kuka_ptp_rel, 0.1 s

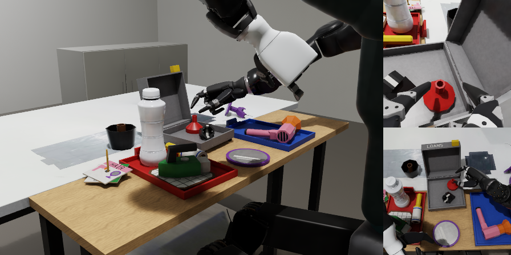R joints -72 -33 96 18 58 3 -23, 562 -16 84, 20 82 -53, 98 -18 10, 37, tips 21 64 204, 17 122 202, 3 69 135, -20 76 137, -43 84 138. L joints -115 49 -123 -34 112 5 45, 229 60 198, 24 -63 -74, -95 1 -32, 59, tips 5 75 186, 9 154 181, 20 97 133, 42 104 129, 65 111 125. Camera -164 746 349, 67 -68 -29, -72 -70 0

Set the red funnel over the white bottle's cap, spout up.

R: PTP_REL {A1 0.20, A2 0.44, A3 0.05, A4 0.72, A5 -0.10, A6 -0.22, A7 0.16}
R: GRIP(34.1)
L: GRIP(62.2)
